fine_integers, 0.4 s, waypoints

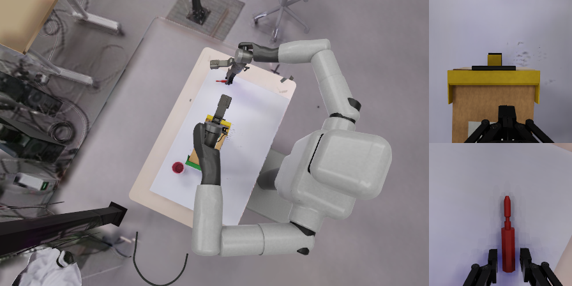R 495 -384 19, 24 10 -97, 38 -93 0, 25. L 402 -60 265, 2 -40 -91, -100 -5 0, 0. Camera 313 192 1240, 8 -17 -98, -91 -42 0
49535,-38434,1912,-30101,-5910,-3978,2499,40165,-5962,26545,20500,-19420,4360,0

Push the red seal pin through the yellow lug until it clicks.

49505,-38407,1522,-30109,-5887,-3960,2436,40165,-5951,26545,20501,-19439,4358,0
